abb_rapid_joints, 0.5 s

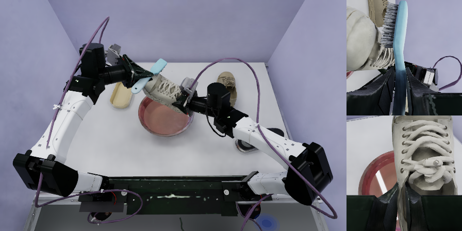R joints 36 78 53 13 -26 -12, 307 3 235, 45 87 -20, 89 -44 10, 6. L joints -11 82 83 -26 40 -64, 351 98 346, 55 -77 -32, 5 -36 93, 16. Camera -111 12 849, 50 0 -86, 0 -100 0
T_ROB_R: MoveAbsJ [35.5,78.3,52.9,12.6,-26.0,-12.0], vmax, fine, tool0;
T_ROB_R: g_MoveTo 6.4;
T_ROB_L: MoveAbsJ [-10.6,82.1,82.7,-25.9,40.2,-63.8], vmax, fine, tool0;
T_ROB_L: g_MoveTo 16.5;

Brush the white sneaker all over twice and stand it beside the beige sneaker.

T_ROB_R: MoveAbsJ [35.3,78.5,52.7,12.7,-27.2,16.8], vmax, fine, tool0;
T_ROB_R: g_MoveTo 0.0;
T_ROB_L: MoveAbsJ [-8.0,71.8,68.9,-25.8,39.5,-63.6], vmax, fine, tool0;
T_ROB_L: g_MoveTo 0.0;
